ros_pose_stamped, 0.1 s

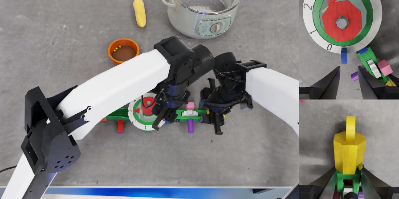R 312 -157 25, 0 26 -96, -100 -1 0, 30. L 281 -59 105, 1 -5 -100, 87 -49 3, 25. Camera 4 -1 706, 46 0 -89, 3 -100 2
right_pose: {position: {x: 0.3119, y: -0.1568, z: 0.0251}, orientation: {x: -0.706, y: 0.696, z: 0.094, w: 0.093}}
right_gripper: {position: 0.0300}
left_pose: {position: {x: 0.2809, y: -0.0586, z: 0.1050}, orientation: {x: 0.862, y: 0.506, z: -0.011, w: 0.025}}
left_gripper: {position: 0.0250}

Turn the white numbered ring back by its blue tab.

right_pose: {position: {x: 0.3118, y: -0.1568, z: 0.0251}, orientation: {x: -0.706, y: 0.695, z: 0.093, w: 0.093}}
right_gripper: {position: 0.0000}
left_pose: {position: {x: 0.2780, y: -0.0404, z: 0.0943}, orientation: {x: 0.866, y: 0.500, z: 0.008, w: -0.018}}
left_gripper: {position: 0.0244}
